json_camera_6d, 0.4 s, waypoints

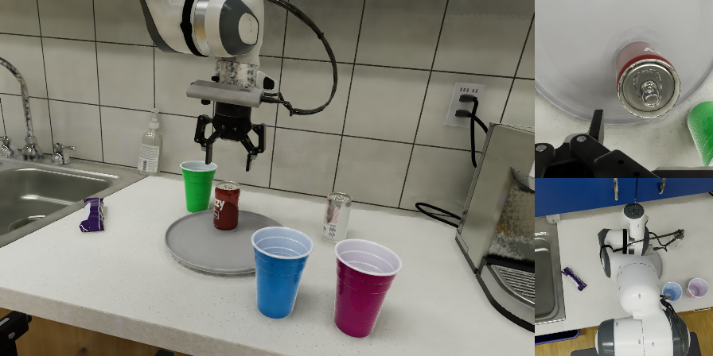R -86 -23 681, -13 95 29, -98 -17 13, 88. Camera 333, 9 -95 -30
{"arm": {"position": [-0.086, -0.023, 0.681], "rotation": [-0.175, 0.265, -0.948, -0.976, -0.171, 0.132], "gripper": 0.088}}

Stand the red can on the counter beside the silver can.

{"arm": {"position": [-0.083, -0.019, 0.670], "rotation": [-0.188, 0.272, -0.944, -0.977, -0.150, 0.152], "gripper": 0.088}}
